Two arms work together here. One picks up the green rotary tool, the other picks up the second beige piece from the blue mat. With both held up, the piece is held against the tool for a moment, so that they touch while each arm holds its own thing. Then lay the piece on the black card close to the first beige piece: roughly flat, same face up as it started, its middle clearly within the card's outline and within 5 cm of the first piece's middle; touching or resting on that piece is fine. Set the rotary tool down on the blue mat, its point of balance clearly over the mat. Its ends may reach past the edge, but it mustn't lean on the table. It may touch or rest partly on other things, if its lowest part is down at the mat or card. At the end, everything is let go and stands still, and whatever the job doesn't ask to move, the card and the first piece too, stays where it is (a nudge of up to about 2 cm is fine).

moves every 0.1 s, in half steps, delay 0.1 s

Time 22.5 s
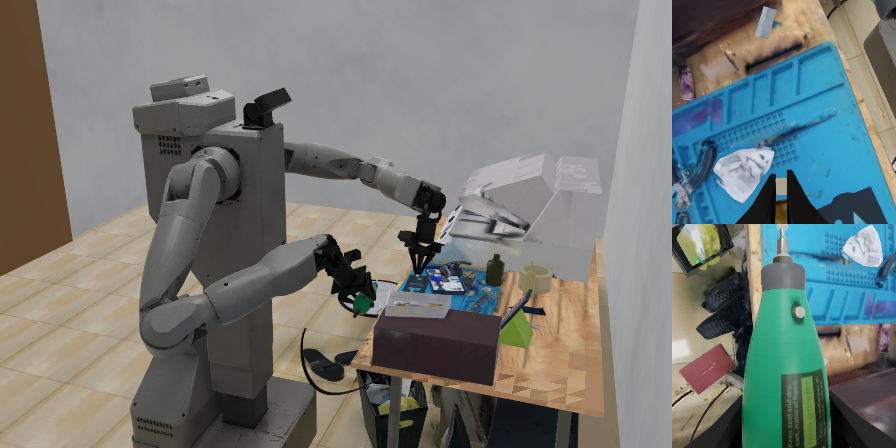C519 R523696649556579526582454465048e402687586 L559687674480589459425512565007e535652798 E500557

R542470568508520487490e560564566 L508474544489482516500
R541472566507520489490e558580592 L506474542489482516500
R550474568507516489490e562598629 L507470546487482517500
R555478568508514491490e564602652 L510468547487482517500
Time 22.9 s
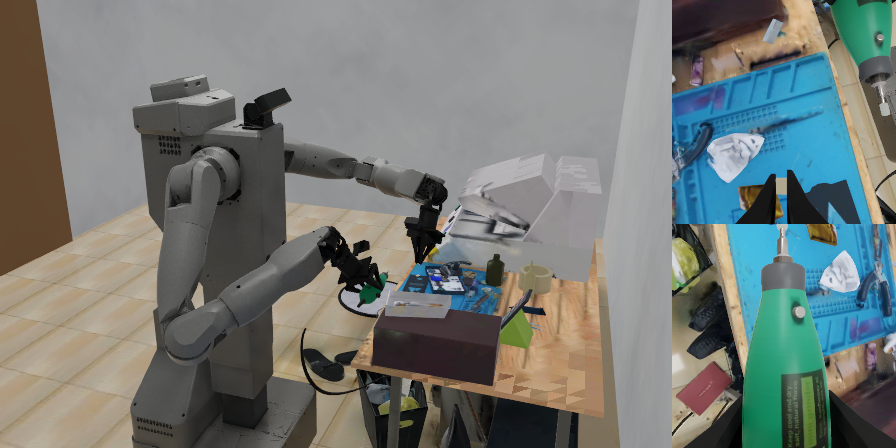C519 R529693659562575520574451454048e411699598 L560681681475582449416509554007e531654807 E500557

R558482561508516493490e562596665 L509474546490484514500
R562482553508514493490e561578650 L504480537490486514500e476516535
R559482550506512494490e558562635 L496482525490488514500e476520529
R555484543506510494490e552548617 L492490520492488513500
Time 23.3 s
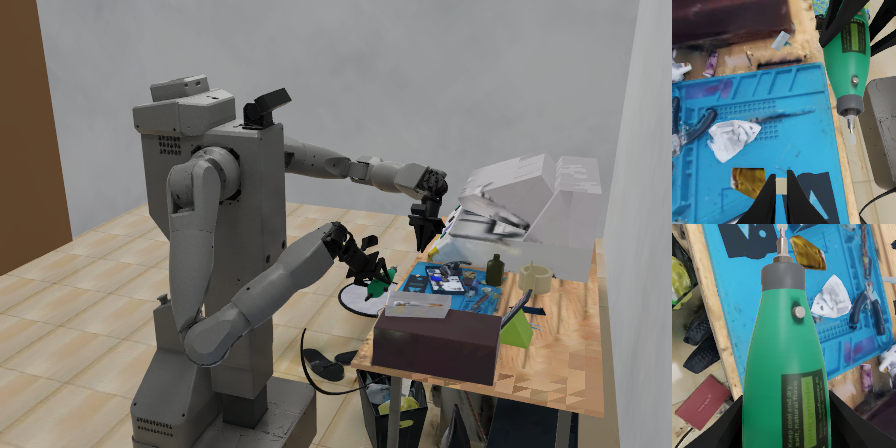C519 R535693666565574518570451449048e418710615 L562675688474575439410504544007e526656815 E500557

R545484533504506494490e542536600 L493494517493490511500
R530484521505504496490e529526579 L496496514496494508500
R521484512 L496496506
R517486507 L491498497
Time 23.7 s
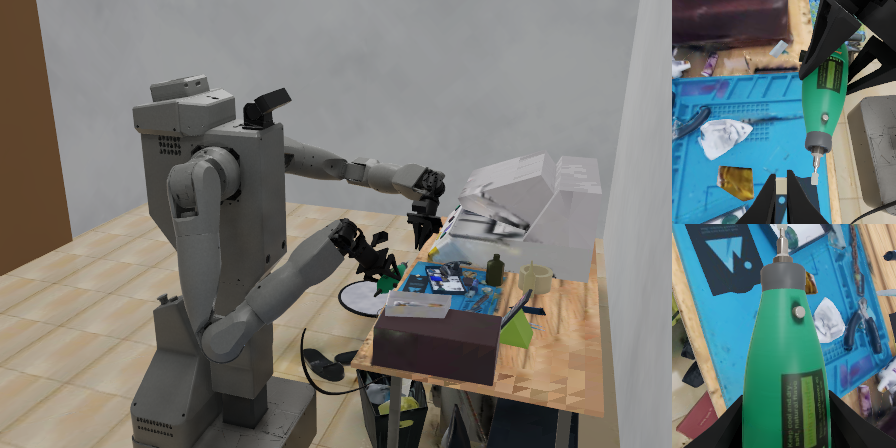C519 R542692672566573518568452445048e424716632 L561675691473571435408500539007e523658818 E500557

R518488502e512514553 L485496492
R518484502e513518570 L485498494
R517484513503502495490 L485498494
R508488518 L490498495
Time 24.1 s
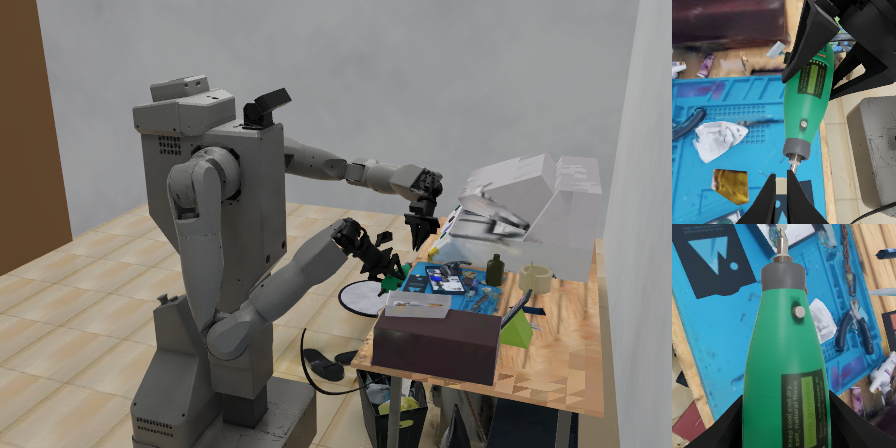C519 R545692672567572516567451444048e426718640 L558676690473571436408500539007e523659819 E500557

R506488504e504508537 L495496497
R504486494e502506531 L499494498
R504486501 L499492498
R500488506 L499494498
